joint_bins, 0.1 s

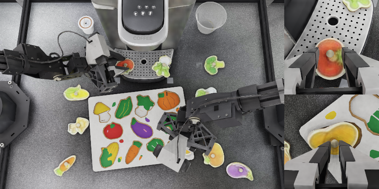R joints 5 12 29 21 48 -70, -91 -104 29, -28 3 -96, 47 87 -11, 10. L joints 21 7 53 1 -23 -2, 149 66 58, 29 -76 -59, -93 -36 0, 29. Camera -138 -1 792, 25 1 -97, 0 -100 -1

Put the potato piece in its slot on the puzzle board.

126 130 126 128 128 129 0 128 128 128 129 128 127 103
